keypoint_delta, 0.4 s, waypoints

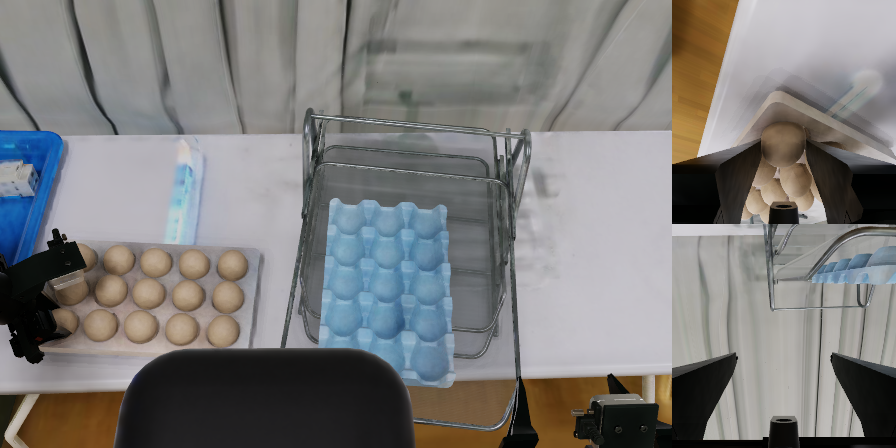R 235 613 264, -5 12 99, -100 -1 -5, 86. L -340 815 437, 37 91 21, -51 1 86, 40. Camera 856, 2 80 59, 100 -3 0

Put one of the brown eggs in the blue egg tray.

R500500500 L500488502504499493497499505
